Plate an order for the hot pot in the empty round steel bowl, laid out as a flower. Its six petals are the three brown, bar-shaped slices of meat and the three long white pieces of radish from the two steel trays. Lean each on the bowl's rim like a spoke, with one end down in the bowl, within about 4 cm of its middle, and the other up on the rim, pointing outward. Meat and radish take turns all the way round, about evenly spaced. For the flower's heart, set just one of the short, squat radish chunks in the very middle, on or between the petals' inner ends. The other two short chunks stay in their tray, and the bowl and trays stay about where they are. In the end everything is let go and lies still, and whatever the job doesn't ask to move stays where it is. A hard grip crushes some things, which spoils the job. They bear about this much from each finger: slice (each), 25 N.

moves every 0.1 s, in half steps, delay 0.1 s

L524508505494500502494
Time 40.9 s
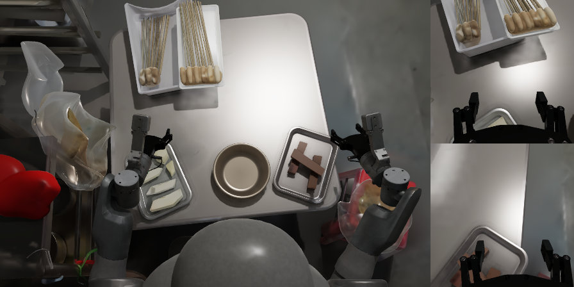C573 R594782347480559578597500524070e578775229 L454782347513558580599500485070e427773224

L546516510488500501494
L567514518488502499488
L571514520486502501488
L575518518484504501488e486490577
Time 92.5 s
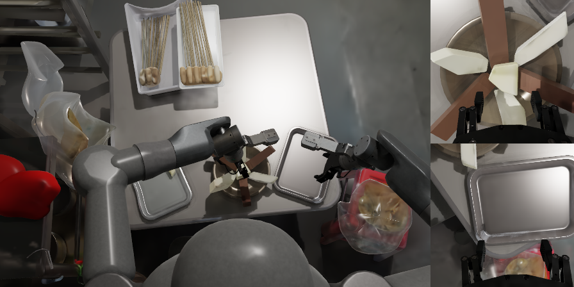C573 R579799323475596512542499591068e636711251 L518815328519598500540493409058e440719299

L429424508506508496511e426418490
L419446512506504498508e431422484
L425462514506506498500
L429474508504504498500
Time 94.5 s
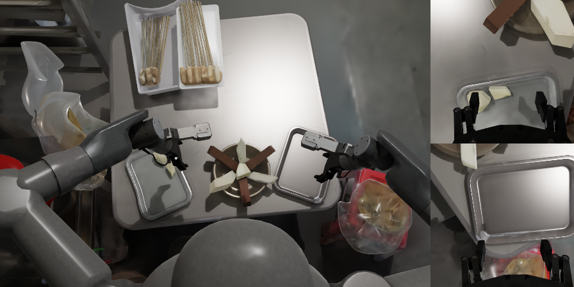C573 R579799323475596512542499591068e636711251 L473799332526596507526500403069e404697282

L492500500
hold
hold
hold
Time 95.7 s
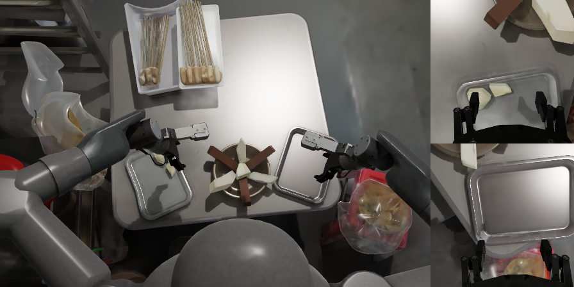C573 R579799323475596512542499591068e636711251 L471799332526596507526500404069e403696281

hold
hold
hold
hold
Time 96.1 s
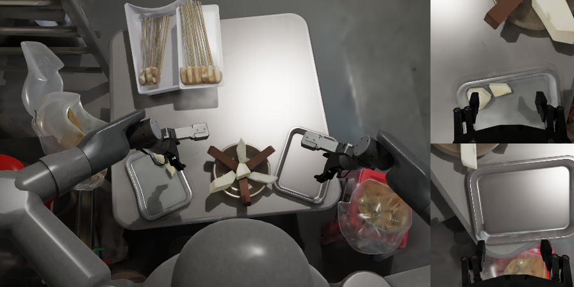C573 R579799323475596512542499591068e636711251 L471799332526596507526500404069e403696281

done
